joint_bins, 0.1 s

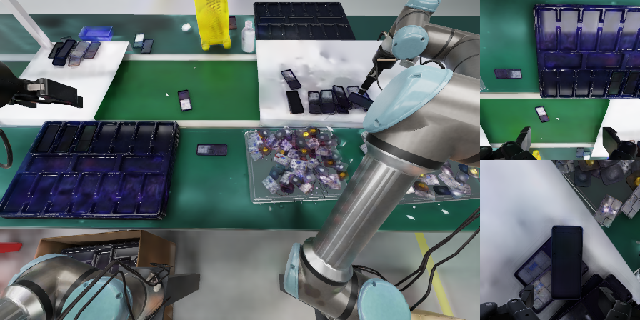R joints 65 -51 65 -104 -90 -77, 733 -505 142, 0 0 -100, -78 62 0, 80. L joints 73 -126 111 -103 -81 -15, 374 370 436, 49 1 -87, -1 100 0, 88. Camera 77 2 762, 46 0 -89, 0 -100 0

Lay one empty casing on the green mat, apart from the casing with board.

128 128 128 128 128 128 233 128 128 128 128 128 128 255
